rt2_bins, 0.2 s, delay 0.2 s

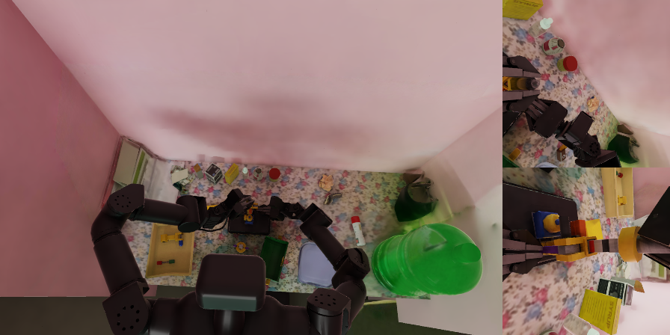R 437 -70 54, 14 81 -58, 99 -17 1, 5. L 435 -18 200, 53 -63 -57, -77 -64 0, 17. Camera 65 -43 1399, 40 2 -92, 6 -100 1

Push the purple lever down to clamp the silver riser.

0 128 126 127 128 128 128 244 128 128 128 128 128 128 255
